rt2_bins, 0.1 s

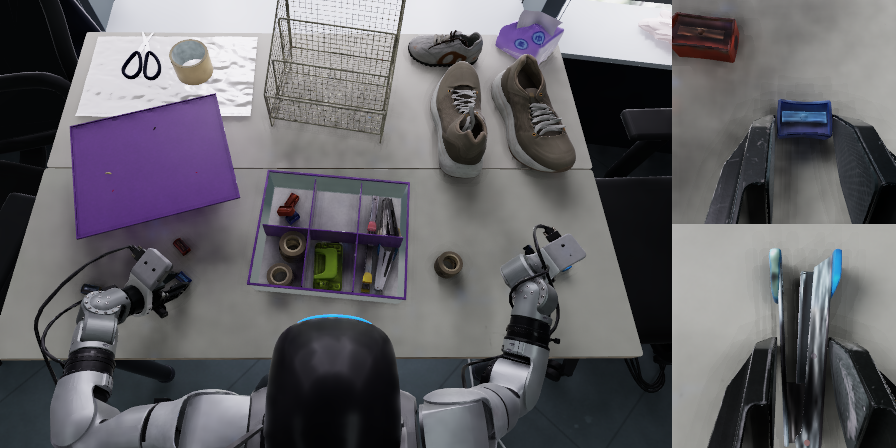R 285 -409 11, 30 -60 -75, -89 -45 1, 23. L 254 297 14, 54 -44 -72, -62 -79 2, 24. Camera -2 7 851, 41 -1 -91, 1 -100 1

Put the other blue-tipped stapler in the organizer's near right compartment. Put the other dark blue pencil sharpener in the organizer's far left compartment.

0 128 128 128 128 128 128 255 128 128 128 129 128 128 255
